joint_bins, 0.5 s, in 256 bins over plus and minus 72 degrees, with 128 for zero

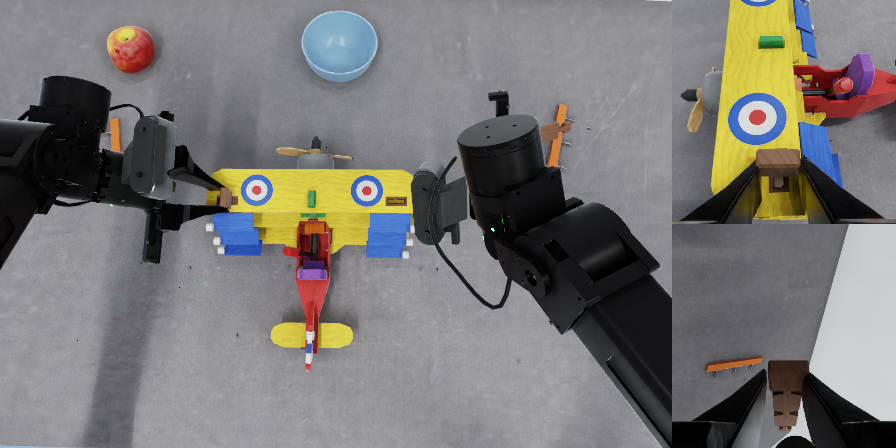R joints 27 90 78 -35 27 -79, 420 -182 221, 73 -13 -67, 69 14 71, 22. L joints -6 107 88 -55 47 84, 385 136 160, 9 -75 -65, -98 3 -18, 23. Camera 145 -8 766, 32 0 -95, 1 -100 0

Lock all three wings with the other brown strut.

145 120 127 133 142 196 32 128 128 128 128 128 128 32
